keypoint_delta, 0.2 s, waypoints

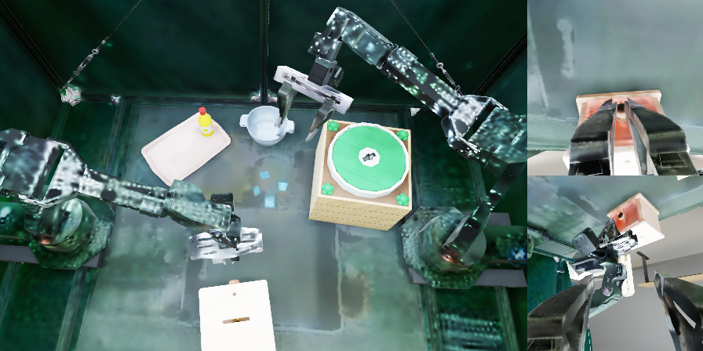R 67 611 376, -34 76 -55, 85 -1 -53, 59. L -73 829 161, 0 99 -12, 99 1 13, 8. Camera 927, 0 91 41, 100 -1 0

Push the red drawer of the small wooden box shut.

R500500500496500502504500497 L501495506506500502497501500
